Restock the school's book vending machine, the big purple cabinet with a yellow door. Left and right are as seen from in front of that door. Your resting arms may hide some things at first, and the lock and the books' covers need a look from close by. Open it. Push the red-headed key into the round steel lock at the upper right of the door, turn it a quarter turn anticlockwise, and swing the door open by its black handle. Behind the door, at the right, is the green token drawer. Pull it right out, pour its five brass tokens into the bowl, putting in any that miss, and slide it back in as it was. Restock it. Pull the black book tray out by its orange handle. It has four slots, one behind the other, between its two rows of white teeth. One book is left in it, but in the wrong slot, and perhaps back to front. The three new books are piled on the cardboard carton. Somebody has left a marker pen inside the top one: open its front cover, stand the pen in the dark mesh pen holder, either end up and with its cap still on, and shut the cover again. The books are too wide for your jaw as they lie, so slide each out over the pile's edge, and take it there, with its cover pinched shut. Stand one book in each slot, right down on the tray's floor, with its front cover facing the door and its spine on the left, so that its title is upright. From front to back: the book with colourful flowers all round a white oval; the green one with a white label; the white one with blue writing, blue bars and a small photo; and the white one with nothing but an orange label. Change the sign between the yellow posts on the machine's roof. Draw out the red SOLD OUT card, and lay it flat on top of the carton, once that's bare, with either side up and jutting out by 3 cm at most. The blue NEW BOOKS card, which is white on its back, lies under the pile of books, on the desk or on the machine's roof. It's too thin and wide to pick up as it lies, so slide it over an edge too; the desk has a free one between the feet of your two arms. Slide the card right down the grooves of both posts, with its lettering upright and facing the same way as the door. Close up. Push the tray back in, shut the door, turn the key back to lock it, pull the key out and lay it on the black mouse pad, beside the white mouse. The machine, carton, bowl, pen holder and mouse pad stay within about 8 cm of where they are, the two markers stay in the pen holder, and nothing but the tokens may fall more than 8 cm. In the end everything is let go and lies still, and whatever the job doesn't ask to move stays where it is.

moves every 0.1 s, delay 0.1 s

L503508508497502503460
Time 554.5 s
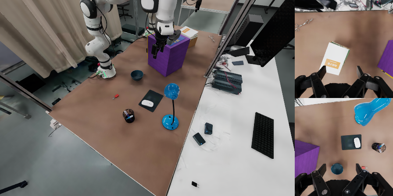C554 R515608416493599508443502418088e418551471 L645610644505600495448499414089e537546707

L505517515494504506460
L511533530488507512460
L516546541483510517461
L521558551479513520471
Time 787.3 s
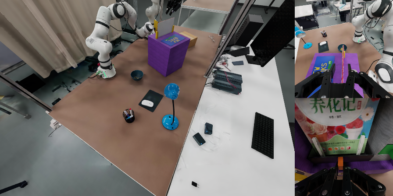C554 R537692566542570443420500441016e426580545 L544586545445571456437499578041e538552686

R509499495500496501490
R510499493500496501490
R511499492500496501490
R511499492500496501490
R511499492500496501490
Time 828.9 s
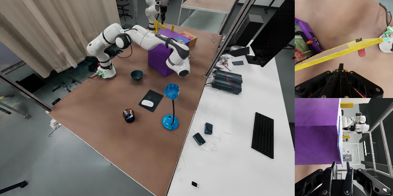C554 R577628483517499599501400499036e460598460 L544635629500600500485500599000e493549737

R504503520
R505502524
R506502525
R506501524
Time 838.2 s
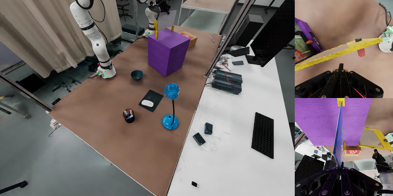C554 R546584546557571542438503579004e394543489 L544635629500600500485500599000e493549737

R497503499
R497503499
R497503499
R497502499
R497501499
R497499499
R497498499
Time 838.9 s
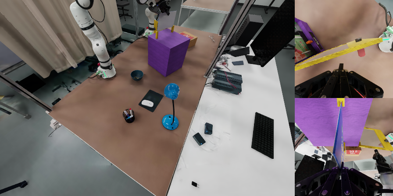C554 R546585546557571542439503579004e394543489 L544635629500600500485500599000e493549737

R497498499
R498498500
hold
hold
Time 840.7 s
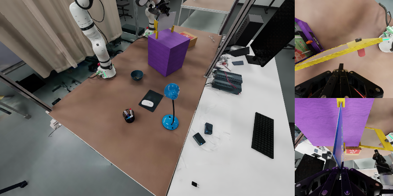C554 R546587545558569543438503579004e393543489 L544635629500600500485500599000e493549737

hold
hold
hold
hold
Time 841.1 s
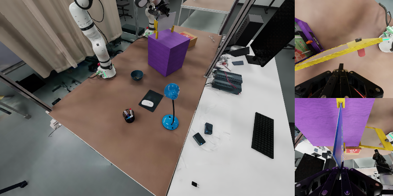C554 R546588545559568544438503579004e392543488 L544635629500600500485500599000e493549737

hold
hold
hold
hold
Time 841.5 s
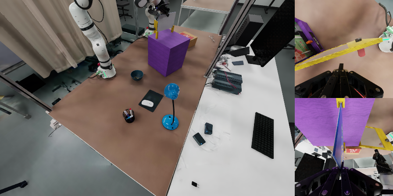C554 R546588545560567544438503579004e392543488 L544635629500600500485500599000e493549737

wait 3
R500502500
R500504499501500499496
R499507499501500498496
R499509499502500498496
R499512499
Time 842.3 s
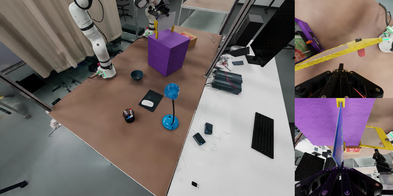C554 R545588545561566545438503579004e391543488 L544635629500600500485500599000e493549737

R500514499
R500515499
R500515499
R500515499
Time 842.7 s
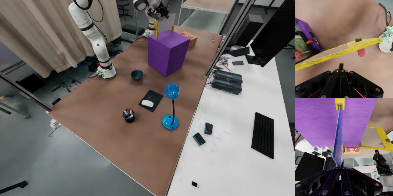C554 R545591545561565545438503579004e391543488 L544635629500600500485500599000e493549737

R501515499
R501515500500500499496
R501516500
R502515500
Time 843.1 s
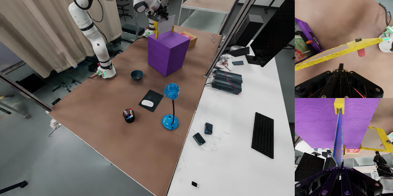C554 R545595545562564545438504579004e391543488 L544635629500600500485500599000e493549737

R502513500
R502511500
R503510500
R503510500
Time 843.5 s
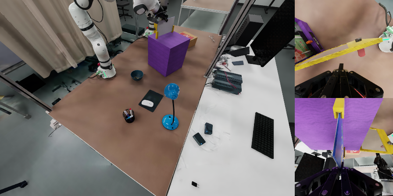C554 R544598545562564545439504579004e391543487 L544635629500600500485500599000e493549737

R503509501
R503507501
R503505501
R503504501
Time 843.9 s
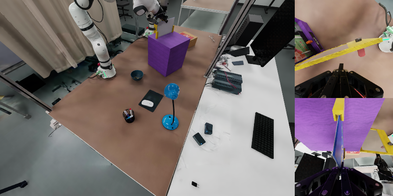C554 R544599544562564545439504579004e392543487 L544635629500600500485500599000e493549737

R503504501
R503504501
R503504501
R503504501
R503503501
R503503501
R503503501
R503503500
R503503501
R503503501
R503503501
R503503501
R503503501
R503503501499499502496
R503503501
R503502501498499503496
R503502501497499504496
R503502501497499505496
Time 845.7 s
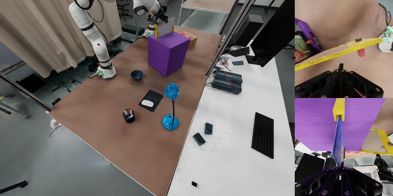C554 R544600544562564546438504579004e392543488 L544635629500600500485500599000e493549737

R503502501496500505496
R503502501496500506496
R503501501496500506496
R503501501496500506496
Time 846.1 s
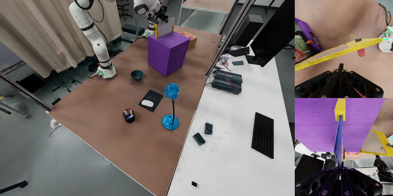C554 R544600544559567545437504578004e393543488 L544635629500600500485500599000e493549737

R503501501496501505496
R504501501496501505496
R504500501496501505496
R504500501496501505496
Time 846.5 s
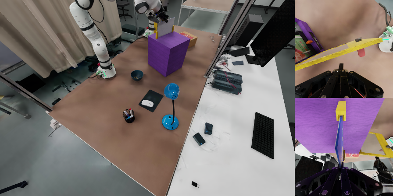C554 R544600544557570544436503577004e393543488 L544635629500600500485500599000e493549737

R504500501496501505496
R504499502496501505496
R504499502496501505496
R504499502496501505496
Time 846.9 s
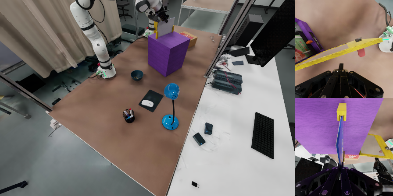C554 R544600544554573543436503577004e394543488 L544635629500600500485500599000e493549737

R504499502496502505496
R504499502496502505496
R504500501495502505496
R504500501495501505496
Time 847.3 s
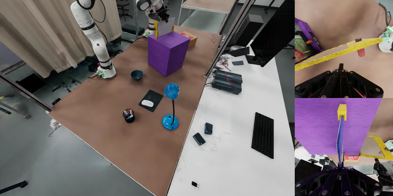C554 R545599544552575541435503576004e396543489 L544635629500600500485500599000e493549737

R504501501496501505496
R504500501496502505496
R504500501496502505496
R504500501495502505496
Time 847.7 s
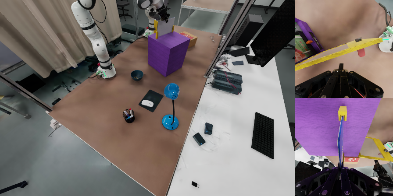C554 R545599544549578540435502576004e397544489 L544635629500600500485500599000e493549737

R505499501495502504496
R505499501495502504496
R505499501496502504496
R505498501496502504496
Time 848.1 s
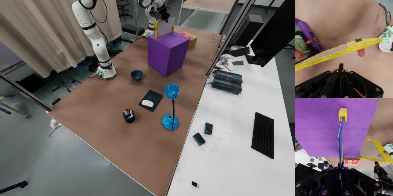C554 R545599544546581538434502575004e398544490 L544635629500600500485500599000e493549737

R505498501496502504496
R506498501496502504496
R506497501496502504496
R506497501496502504496
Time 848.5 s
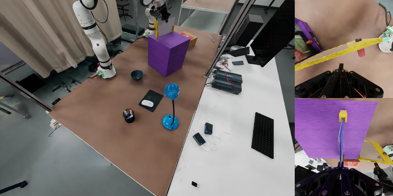C554 R544599544542583536434501575004e400544491 L544635629500600500485500599000e493549737

R506497501495503504496
R506496501495503503496
R507496502496503503496
R507496502496503503496
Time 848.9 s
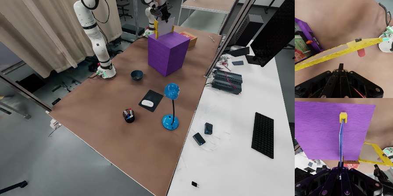C554 R544600544539585534433501575004e402544491 L544635629500600500485500599000e493549737

R507496502496502503496
R507495502497503502496
R507495502498503501496
R507495502498503500496
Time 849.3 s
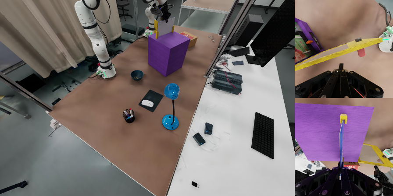C554 R544600544537587532433500574004e403545492 L544635629500600500485500599000e493549737

R507495502498503499496
R506497502498503499496
R505499501499503499496
R505501501499503499496
R505503501499503499496
R505505501499503498496
R505506501499503498496
R505506501499503498496
R505506501499503498496
R505506501499503498496
R505506501499503498496
R505506501499503498496
R505506501499503498496
R505506501499503498496
R505506501499503498496
R505506501499503498496
R505506501499503498496
R505506501499503498496
R505506501499503498496
R505506501499503498496
R504506501500502498496
R503506501500502497496
R502507500501502497496
R501507500502501496496
R500507500503501496496
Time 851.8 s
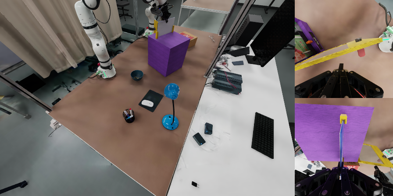C554 R544600544537587532433500575004e403545492 L544635629500600500485500599000e493549737

R499506499503501495496
R498506499503501495496
R497505499503500496496
R497504500502500497496
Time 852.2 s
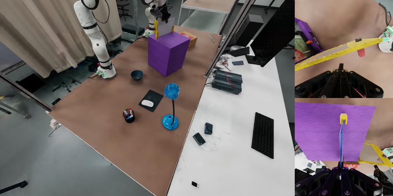C554 R544600544539585535433500574004e402544491 L544635629500600500485500599000e493549737

R498503500501501497496
R498503500
R498503500
R498503500
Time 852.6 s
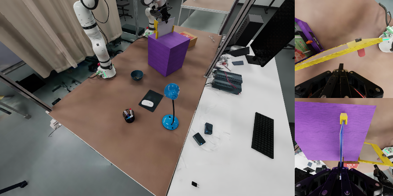C554 R544601543539585535433500574004e401544491 L544635629500600500485500599000e493549737

R498503500
R498503500
R498503500
R498503500
R498503500
R498503500
R498503500
R498503500
R498503500
R498503500
R498503500500500498526 L493500497
R498503500500500498526 L487500494
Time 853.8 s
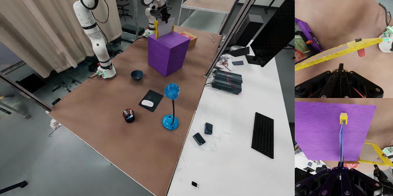C554 R544601543540585536433500574005e401544491 L544635629500600500485500599000e493549737

R498503500500501498524 L481500491500499500500
R496500499501501499515 L477499489
R495495498501501500506 L476498487499498501500
R495493496 L476497486
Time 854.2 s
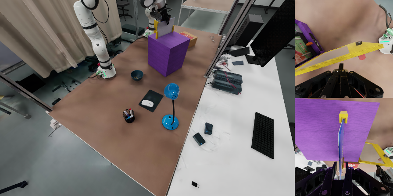C554 R545603545541584536433501574029e401544491 L540636628500600501484499599000e492550737

R492481494 L475497484499497501500
R489472493 L474497482499496502500
R486461492 L466497475499494503500
R485454491 L461498469499492503500
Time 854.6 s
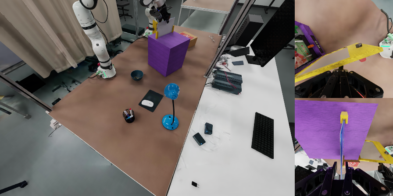C554 R544598543543583536434502575029e399544490 L534635626500600500481500598000e492550737

R486449490 L458498462499491504500
R488448488 L458499456499491505500
R489454488496495501520 L462500451499490505500
R489460487493489499520 L465500447499490506500
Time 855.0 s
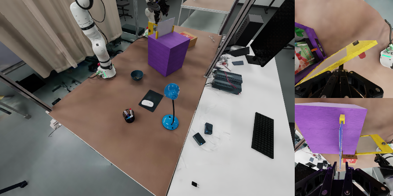C554 R539584541543582538432501574031e394543489 L523635619499600499472501596000e492549734

R482470486489476496518 L469501444499490506500
R475476485485466493509 L472500441499490506500
R465485485484456492500 L478500439499490506500
R456490488483451491500 L483500437499490506500
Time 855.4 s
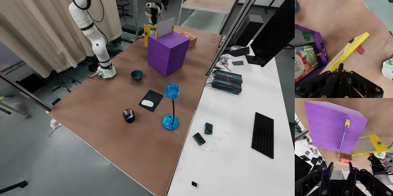C554 R532574538538584540417512555050e391543487 L514635607496600497462501592000e497546725

R451497492483448492500 L490500436499490505500
R448502494483446493500 L494500435499490505500
R447507496483446494500 L500500434498490505500
R448511495482446495500e494500497 L504500433498490505500
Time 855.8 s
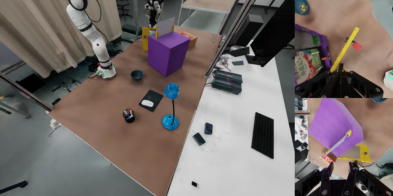C554 R518573536525588542403526503050e387543484 L511635593493600495452501588000e505544713

R450515493480446495500e496500500 L509500434498490505500
R452517491478446495500 L512500434498490505500
R455518490477447495500 L514501440498491504500
R457519490476447495500 L515501445498492504500
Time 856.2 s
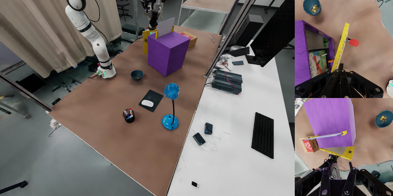C554 R502577537508593535420527447050e384543484 L513635578492599493444501583000e515545701

R459519491476448496500 L513501455498494504500
R460520491475448496500 L511501463498495503500
R462521491475448497500 L509501471499496502500
R464521491475448497500 L508500477499497502500
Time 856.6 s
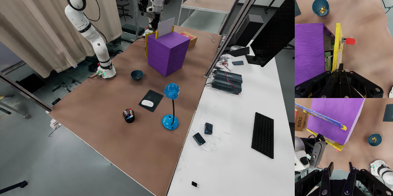C554 R489583538499599516462515409050e382543484 L516635568489599492439500579000e523547693

R467521491475448498500 L505500482
R469521491474448499500 L504500486
R472521491474448500500 L504500488
R475520491474448500500 L504500490
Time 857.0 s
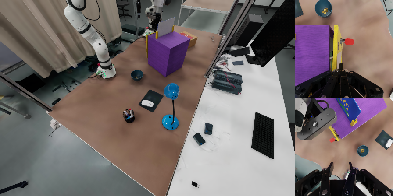C554 R479589539498600495509496400050e380544483 L517635566488599491437500578000e525548691

R480520492474448501500 L503500490
R483519492474448502500 L502501491
R487519493474449503500e491501497 L501501494
R490518494474449504500e491501496 L499501496
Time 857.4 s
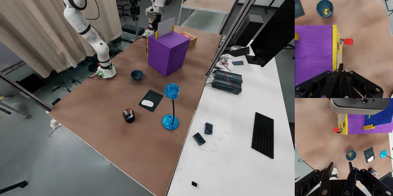C554 R470597541507595470564473428050e378544482 L518635564488599491437500578000e526548689

R496518495475449506500 L501500497
R502518498475448507500 L502499498
R509519501476448508500 L502499498
R513519503476448509500 L502499498
